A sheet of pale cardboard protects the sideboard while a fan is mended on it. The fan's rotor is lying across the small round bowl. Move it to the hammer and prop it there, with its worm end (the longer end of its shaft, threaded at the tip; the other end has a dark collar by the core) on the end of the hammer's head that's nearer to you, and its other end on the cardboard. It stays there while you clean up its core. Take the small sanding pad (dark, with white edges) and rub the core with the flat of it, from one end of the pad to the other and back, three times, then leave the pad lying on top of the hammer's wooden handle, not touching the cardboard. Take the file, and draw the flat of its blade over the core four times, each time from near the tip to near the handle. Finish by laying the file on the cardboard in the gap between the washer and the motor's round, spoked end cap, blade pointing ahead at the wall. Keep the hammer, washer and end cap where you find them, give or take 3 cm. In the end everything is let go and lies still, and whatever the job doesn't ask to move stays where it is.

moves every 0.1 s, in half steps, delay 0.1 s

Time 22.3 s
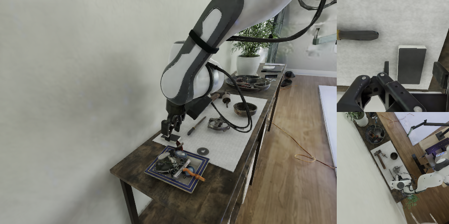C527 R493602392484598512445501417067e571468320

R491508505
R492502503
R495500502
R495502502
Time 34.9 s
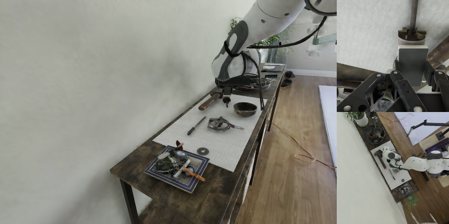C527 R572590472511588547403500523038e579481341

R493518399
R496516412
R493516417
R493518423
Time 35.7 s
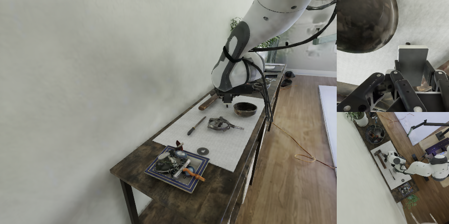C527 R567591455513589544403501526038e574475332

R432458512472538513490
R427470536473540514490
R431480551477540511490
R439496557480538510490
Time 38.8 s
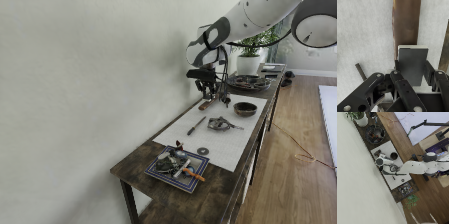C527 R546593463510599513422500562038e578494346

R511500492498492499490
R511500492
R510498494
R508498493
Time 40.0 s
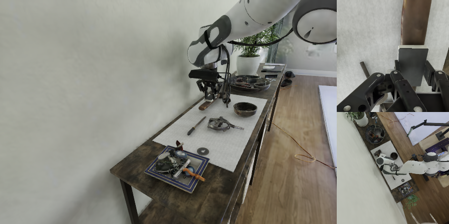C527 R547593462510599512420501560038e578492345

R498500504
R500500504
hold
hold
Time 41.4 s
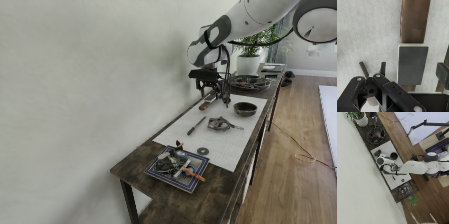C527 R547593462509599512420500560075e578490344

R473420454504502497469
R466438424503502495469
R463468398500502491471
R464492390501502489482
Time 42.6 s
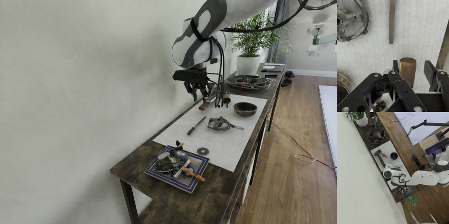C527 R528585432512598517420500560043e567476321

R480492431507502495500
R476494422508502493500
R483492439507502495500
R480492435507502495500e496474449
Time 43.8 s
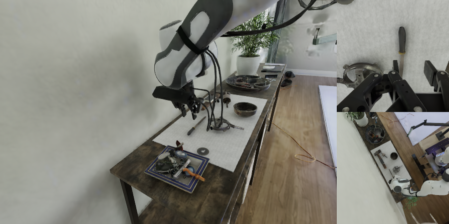C527 R512587402517596521421501561043e562472301

R501514480506500496500
R508520493506502496500
R507524499508502497500
R502524501508500497500
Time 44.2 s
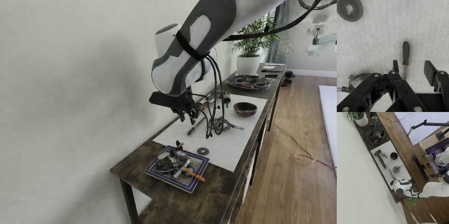C527 R512590398518596521421501561043e562472298

R499524502507500499500
R497522501507500499500
R497520501505500498500
R497520501505500498500
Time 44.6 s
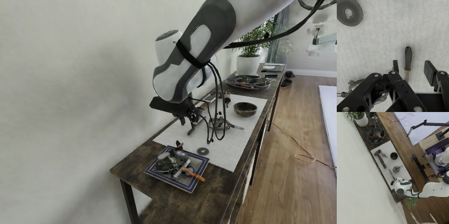C527 R512593397519596522421501561043e561473298

R496516503
R497510505507500499500
R497506507
R497502507
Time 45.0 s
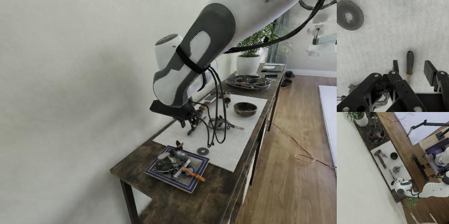C527 R512595397519596522421501561043e560474297

R497500507
R498500508
R499500506
R502500505
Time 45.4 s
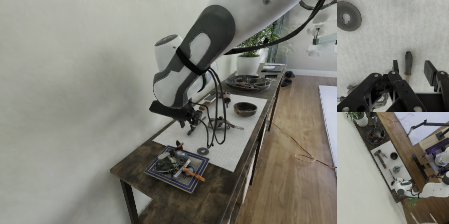C527 R511595397518595523421500561043e560475297

R502498505
R502498505
R503498504
hold
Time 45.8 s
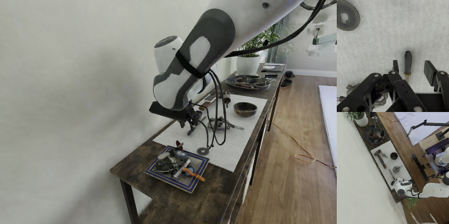C527 R511595397519595525421500561043e560476296

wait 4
R505520504501500498500
R508540511504500495500
R509550513504500495500
R506552514
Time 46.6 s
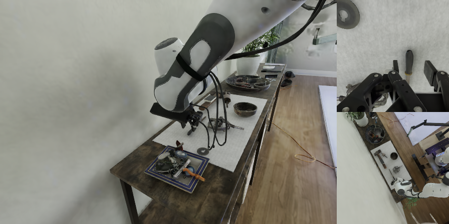C527 R513598398521594526421500561043e559477296

R499538511
R492522507
R487510505
R485504504
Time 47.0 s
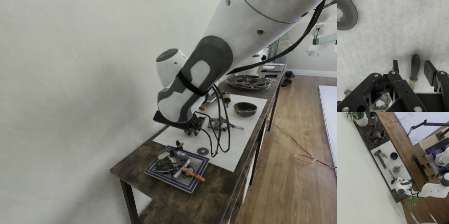C527 R514602399523593528420501561043e558481296

R489504504
R495506502
R498504499497502501460
R500502496497502501460
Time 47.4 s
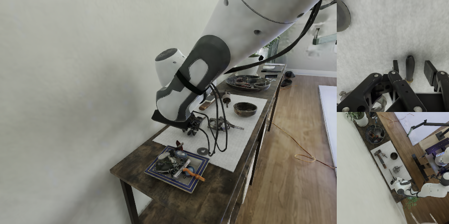C527 R513602400521594528421500561041e558481298

R501500494498500499461
R501500494498500499471
R501500494498500499481
R503500495498500499486
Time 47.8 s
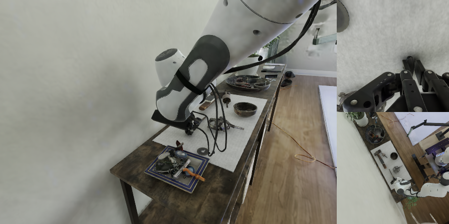C527 R512602400521594527421500561015e558481298

R503500495498500499486
R503500495498500499486
R504458495
R504416495
R523386511500498500490
R544370524501494498490
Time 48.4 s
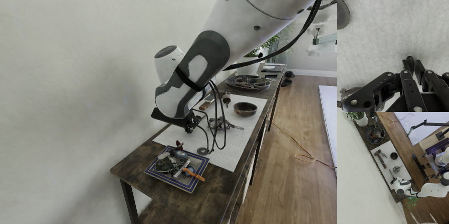C527 R512596401521594528421499562015e559478298

R574400536500490496490
R594436541500486496490
R596468540500486496490
R594488545502484496490
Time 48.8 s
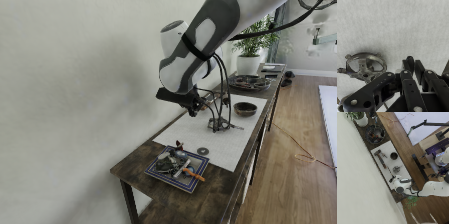C527 R521584408521594528419500559015e562471298

R591494551504482495490
R584494552506482496490
R583492553505482498490
R580490554505482498490
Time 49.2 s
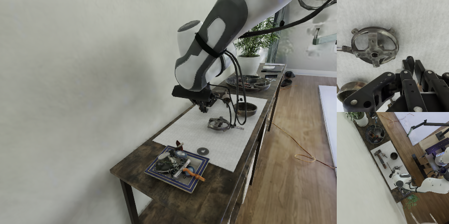C527 R533585416522593531417501555015e564469302

R577488553504482500490
R577490553504482500490
R575492552504482502490
R568494548502482501490
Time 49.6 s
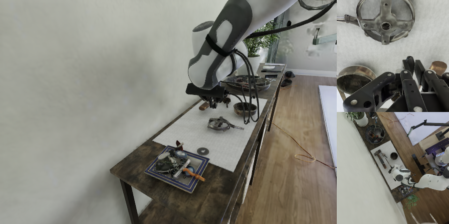C527 R545586425521592533414502551015e566468307

R549492532502486501490
R535498528501488503490
R524504525501488503490
R519508525500488504490
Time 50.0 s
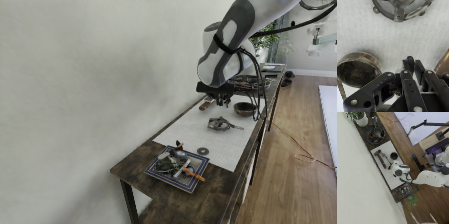C527 R552587430520592533412502548015e568467312

R519508525501490503490
R515504525501492503490
R508500524501492503490
R504498524501492503490e518490527
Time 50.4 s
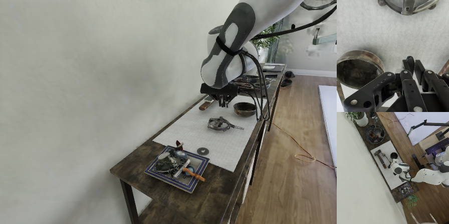C527 R555589432520593532412502547015e569468316

R504498524503492504490
R508498526503492504490
R507496521501492503490
R505494518502492501490
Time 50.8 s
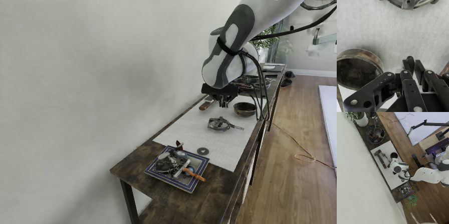C527 R556591434519593532412502547015e570468318

R500490513502492501490
R497490510504492502490
R498490508504492500490
R500490509503492499490
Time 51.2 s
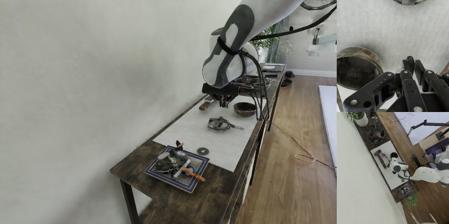C527 R556591435518593532411501546015e571468320

R502490505502494501490
R503492504
R504494500
R504498495
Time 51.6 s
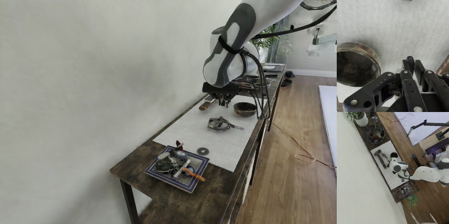C527 R556590437517593533410500543015e571467320

R503502493
R502504492
R502504496
R501502498
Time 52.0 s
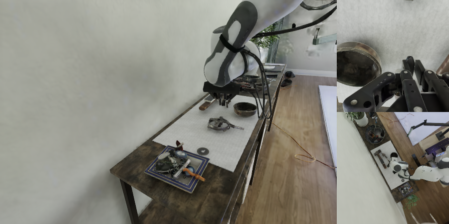C527 R556590436516593533410500543015e572467321

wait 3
R502506510495500502490
R507516519489498504490
R507516519489498504490
R503512517491500505490
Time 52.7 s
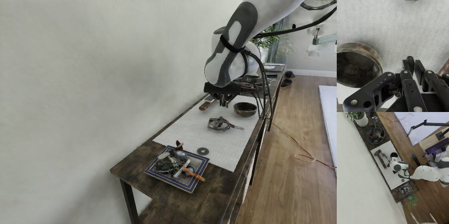C527 R557591437516593532409501542015e573467322

R497504512492500503490
R490502506494500504490
R488504501495500502490
R489504499495502502490
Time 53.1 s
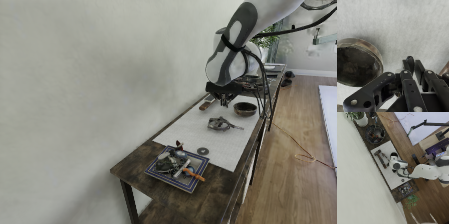C527 R558591438515594531409500542015e574467324

R500510522489502504490
R511514547487502505490
R523516573486500506490
R534520592486500506490
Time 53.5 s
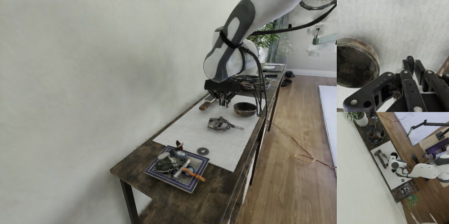C527 R558591442512596526409500542015e576468328

R526522575490500502490
R526526575493500501490
R523530577494500499490
R519530571494500499490
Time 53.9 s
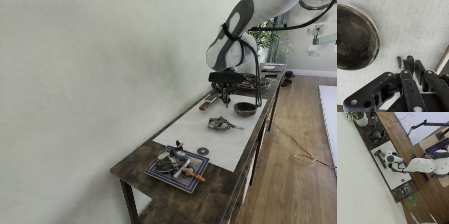C527 R563591453509597521409500542015e581471337

R520512550
R523494527
R510486480
R497480441
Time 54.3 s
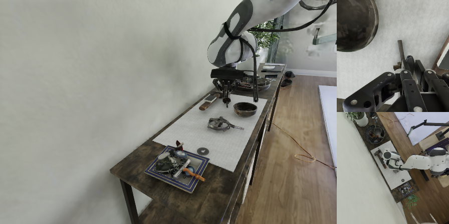C527 R567589459509598520409500542015e583472340

R492476410496500498490
R497478410
R491488403
R488498401499504497490
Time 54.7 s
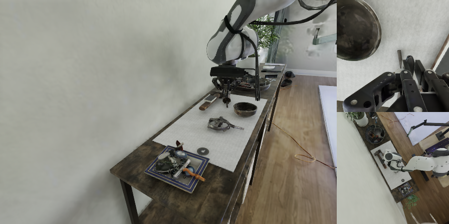C527 R563586450508598517409500541015e583468336

R489506412
R483532439501506498490
R479552465500506500490
R491552505496506503490
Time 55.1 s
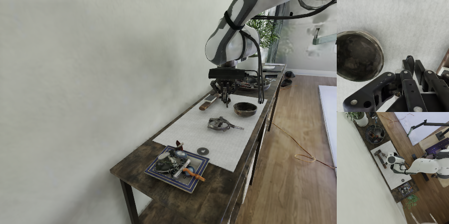C527 R558588439507599514408501540015e582464332

R503546539494506504490
R521540572491506505490
R534538592488504503490
R530536576490504502490
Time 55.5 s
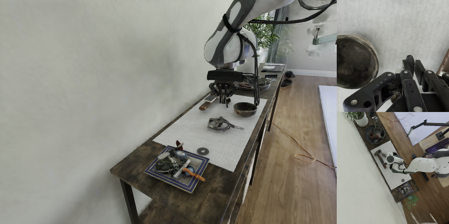C527 R559590444504599510409500542015e583468337

R529534578491502500490
R524536578493500501490
R520534574494500499490
R520516550
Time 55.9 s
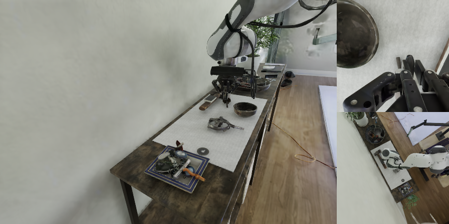C527 R564591455502600506409499542015e587473345

R521498526
R508490479
R497484441497500496490
R492482410
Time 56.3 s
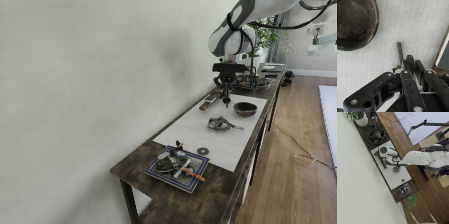C527 R566589458501600505409499542015e589474346

R498484408495502496490
R494494402
R490506400499504497490
R491514409
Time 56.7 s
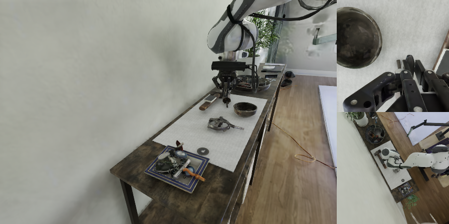C527 R562586446500600501408500540015e587468341

R486538433499506497490
R480558459498506499490
R491556500496508500490
R505552536493508501490
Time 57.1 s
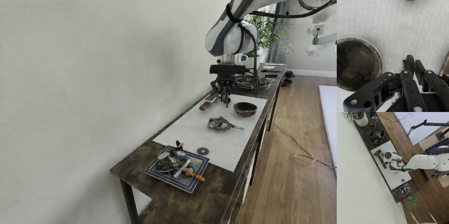C527 R557589438499600498408500539015e587466339

R521546568490508502490e518576569
R533546589486506502490
R530542576488504501490
R532540580489502499490
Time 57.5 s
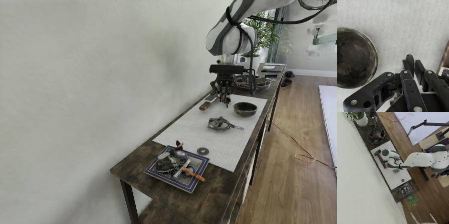C527 R561590449495600493409498542015e590473347

R531540579492502498490
R523540573493500497490
R520522550495500496490
R519504525496500494490
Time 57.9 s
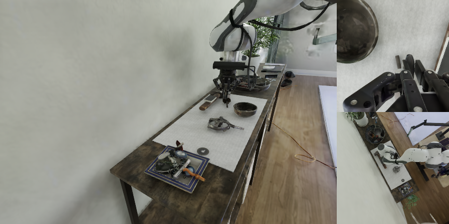C527 R565590458494599490409498542015e594480353

R506496478496500494490
R497492441496500494490
R495490409495500496490
R500494407496500494490
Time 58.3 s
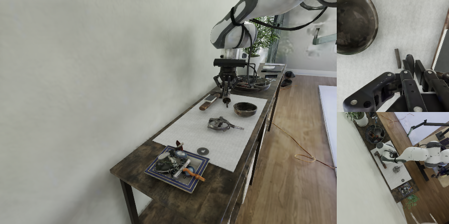C527 R564588455493599489409498541015e595479353

R497502401498502495490
R493512399501502494490
R492522401501504494490
R486544427498504495490
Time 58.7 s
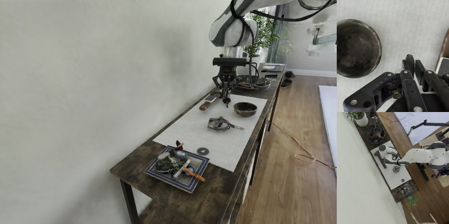C527 R560586444493599486408499540015e593471347

R482562454495506496490
R495560497494506499490
R506556534491508500490
R522554564488508503490
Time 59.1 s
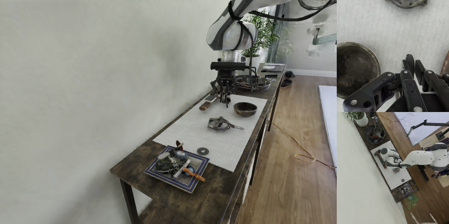C527 R557589440491598483408499540015e593473348

R535552584483506503490
R531550573486504502490
R530550576487502500490
R524550578487502500490
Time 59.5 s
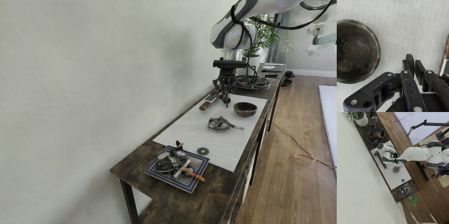C527 R563590450488597477409498542015e597482355

R514548567489500499490
R515528547493502497490
R513508524495504496490
R503474504496504494490
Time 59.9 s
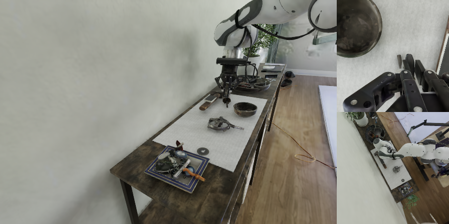C527 R567590458486595473408497540015e603493362

R491444491497506492490
R491458487497506492490
R496478485495506491490
R502506483494506488490
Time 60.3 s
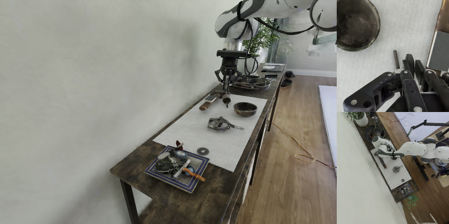C527 R565580460484595474408495539015e605493362

R504526482494506488490
R506532483494506488490
R507532486497506488490
R506530487496506489490
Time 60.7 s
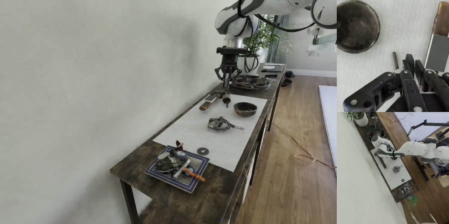C527 R566580458485595473409497541015e604492362

R504524491498504490490
R504514497501502494490
R504504502
R503498504
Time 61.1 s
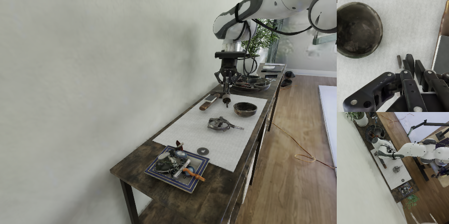C527 R566583457489595472409502542015e603494362

R502496505
R500496504
R498496504
R498496504
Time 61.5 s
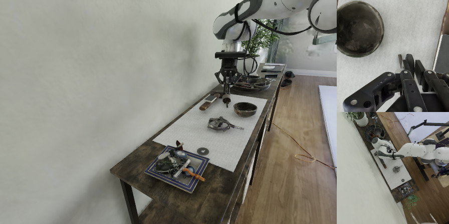C527 R566583457489595472409502542015e603493362

R497496501
hold
hold
R497498496
